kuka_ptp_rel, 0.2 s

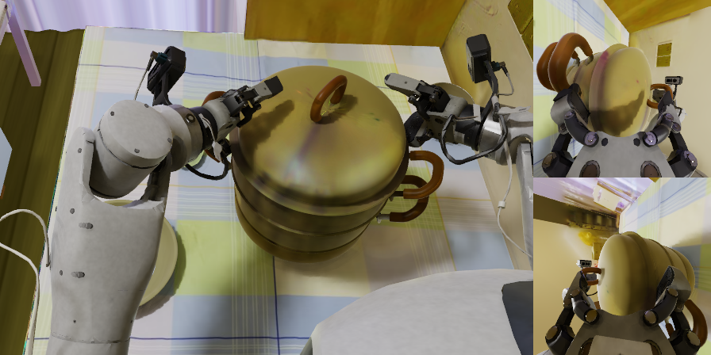R joints -71 -85 89 -109 -27 26 64, 504 -84 278, 64 69 -35, 3 -48 -88, 121. L joints 74 -73 -88 -112 15 30 -59, 487 132 275, 62 -65 -44, 5 -52 85, 121. Camera -4 200 852, 54 -12 -83, -7 -99 10

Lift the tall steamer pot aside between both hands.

R: PTP_REL {A1 4.05, A2 0.17, A3 0.30, A4 5.21, A5 0.34, A6 -0.99, A7 0.04}
L: PTP_REL {A1 -4.46, A2 -0.82, A3 1.77, A4 4.94, A5 0.78, A6 -0.57, A7 0.37}
